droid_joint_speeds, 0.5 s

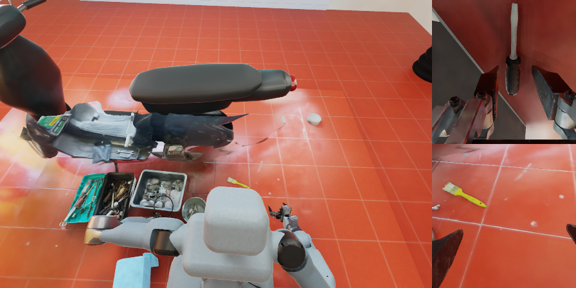R joints -120 49 42 113 33 -2 -8, 303 -334 233, 78 22 -58, 27 -96 0, 101. L joints 59 -18 48 -88 35 27 8, 206 492 25, 37 18 -91, -84 49 -25, 33. Camera -81 41 1512, 54 4 -84, 7 -100 1

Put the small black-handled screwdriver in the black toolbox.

[0.00, 0.00, 0.00, 0.00, 0.00, 0.00, 0.00, 0.00, 0.00, -0.03, 0.00, 0.04, 0.00, -0.01, -0.01, 0.68]
